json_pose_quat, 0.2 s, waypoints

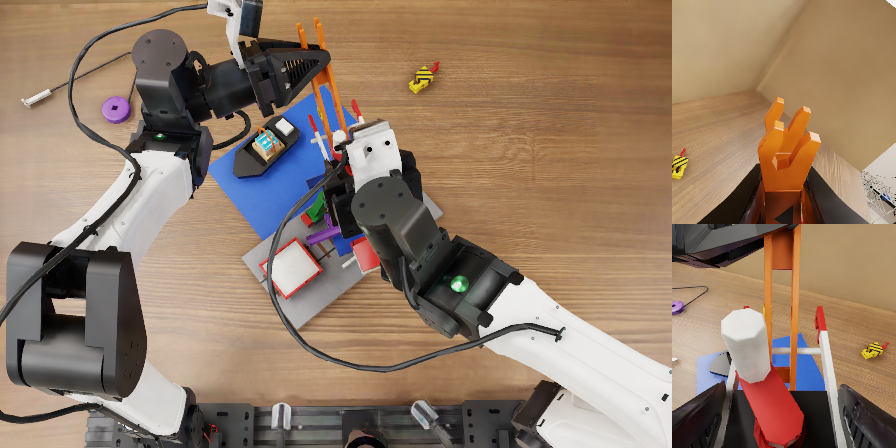R 319 4 254, 85 31 -43, 35 -94 1, 63. L 437 48 300, 37 -93 0, -75 -30 59, 17. Camera 29 21 890, 31 1 -95, -1 -100 -1
{"right": {"position": [0.319, 0.004, 0.254], "rotation": [0.088, -0.832, -0.153, -0.526], "gripper": 0.063}, "left": {"position": [0.437, 0.048, 0.300], "rotation": [0.559, 0.679, -0.199, 0.433], "gripper": 0.017}}

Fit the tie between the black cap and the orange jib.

{"right": {"position": [0.319, 0.006, 0.250], "rotation": [0.093, -0.855, -0.158, -0.486], "gripper": 0.022}, "left": {"gripper": 0.011}}
